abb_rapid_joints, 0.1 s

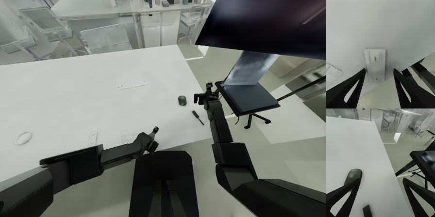R joints -6 8 1 -86 1 1 34, 613 -262 146, 85 -8 -51, 0 -99 15, 99. L joints 11 -29 -75 100 30 38 -72, 298 106 14, -1 0 -100, -53 -85 1, 67. Torso joints 20. Base. Camera 218 22 650, 49 -1 -87, 0 -100 1
T_ROB_R: MoveAbsJ [-6.2,7.9,0.5,-86.2,0.9,0.5,33.6], vmax, fine, tool0;
T_ROB_R: g_MoveTo 99.1;
T_ROB_L: MoveAbsJ [11.1,-28.7,-74.9,100.4,30.3,38.2,-72.2], vmax, fine, tool0;
T_ROB_L: g_MoveTo 67.2;
Set_torso [20.0];
Set_base [0.0,0.0,0.0];

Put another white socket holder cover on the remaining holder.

T_ROB_L: MoveAbsJ [11.1,-28.6,-74.8,99.8,30.4,38.2,-71.8], vmax, fine, tool0;
T_ROB_L: g_MoveTo 68.4;
